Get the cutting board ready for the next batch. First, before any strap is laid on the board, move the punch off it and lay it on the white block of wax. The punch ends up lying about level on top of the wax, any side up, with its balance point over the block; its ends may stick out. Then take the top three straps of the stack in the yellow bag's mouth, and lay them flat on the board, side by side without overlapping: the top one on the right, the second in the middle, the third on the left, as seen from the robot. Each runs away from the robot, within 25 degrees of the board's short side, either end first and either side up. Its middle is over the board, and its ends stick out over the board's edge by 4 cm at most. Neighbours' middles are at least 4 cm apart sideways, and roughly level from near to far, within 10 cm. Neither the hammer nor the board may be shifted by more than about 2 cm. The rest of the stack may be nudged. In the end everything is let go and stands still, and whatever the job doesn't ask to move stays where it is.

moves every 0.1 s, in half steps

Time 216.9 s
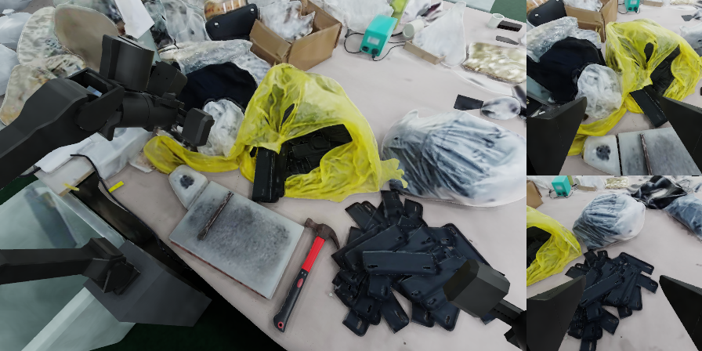C559 R591599264544563564582501443087 L465603352544566561583496444087

L512528492490500503500
L535602467461502513500
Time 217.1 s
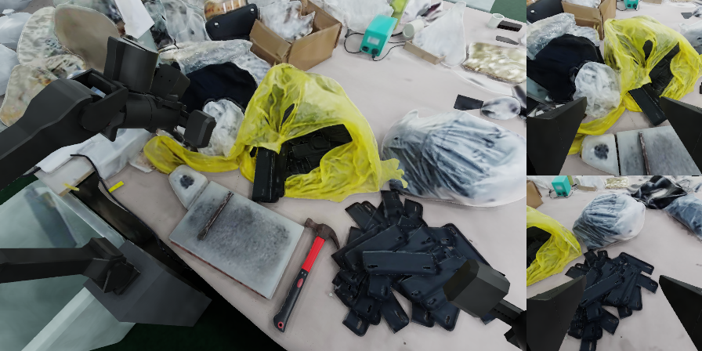C559 R591599264544563564582501443086 L467608350544570557582495443086

L550682426431502527500
L541726381414498544500
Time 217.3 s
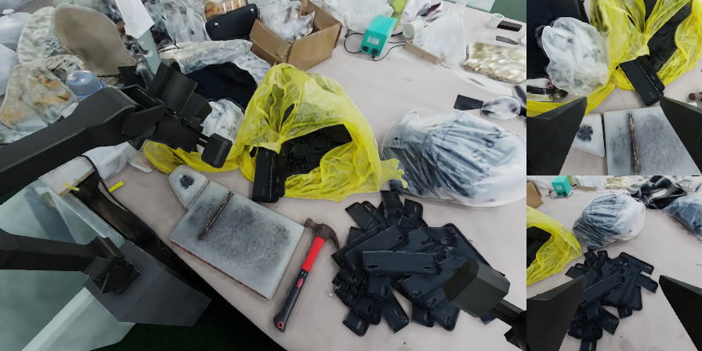C559 R591599264544563564582501443086 L472628341534587536583489445086

L514716356419494556500
L485666365437492556500
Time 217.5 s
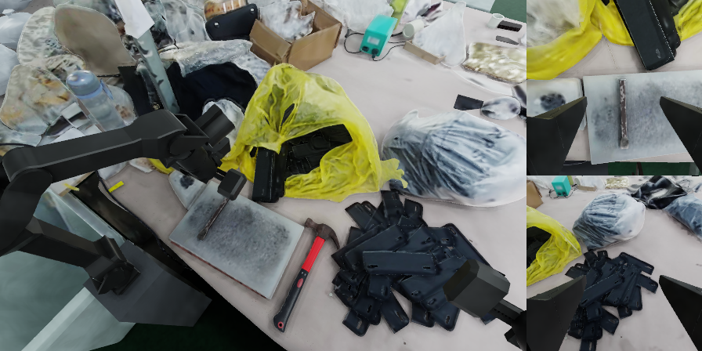C559 R591599264544563564582501443086 L472648326515598511586492450086

L476600407461494541500
L486538462486498517500
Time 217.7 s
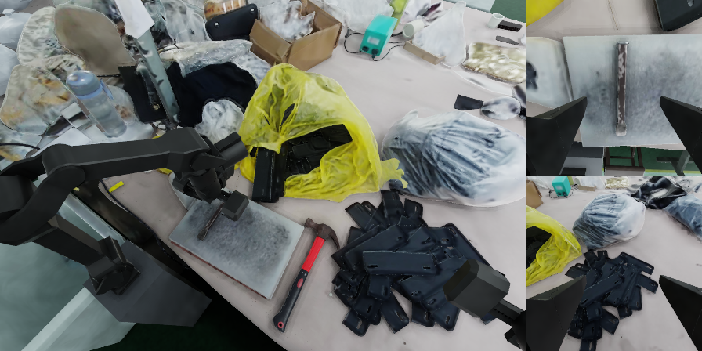C559 R591599264544563564582501443086 L470656318503600500588498452086

L499506493
hold
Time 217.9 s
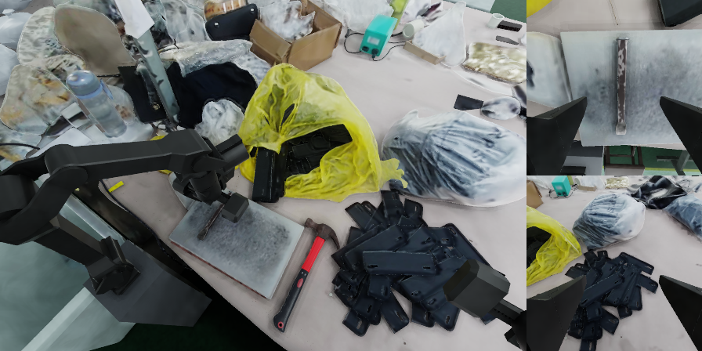C559 R591599264544563564582501443086 L470657318502600500588498452086

hold
hold
L500512500500500500477
